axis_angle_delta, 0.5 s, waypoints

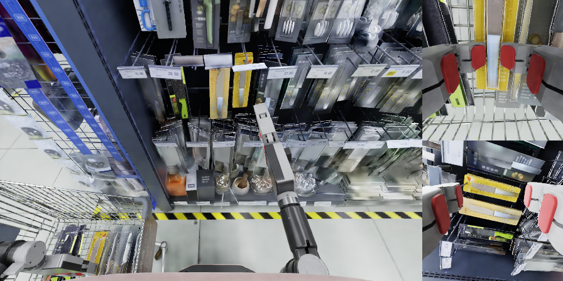R 545 -151 993, 100 6 -5, -3 -25 -97, 106. L 190 543 464, 2 -7 -100, 3 -100 7, 17. Base. Camera 80 1 1461, 64 2 -77, 1 -100 -2

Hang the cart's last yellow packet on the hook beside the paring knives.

right position: 0.0 0.0 0.0; rotation: 0.38 -0.74 0.56 0.1
left position: -0.2 -0.5 0.4; rotation: -0.64 0.12 -0.76 0.5; gripper: 1.7
base: 0.0 0.0 0.0
